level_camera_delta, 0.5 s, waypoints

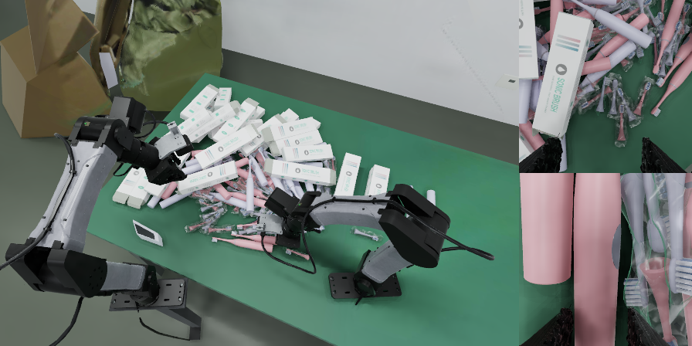R 73 858 322, -21 98 3, 13 0 99, 35. L -209 611 418, 47 85 23, 45 -1 -89, 50. Camera 884, 0 83 56, 100 0 0

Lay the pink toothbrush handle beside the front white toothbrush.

R508508497499500498501 L500501499500500500501
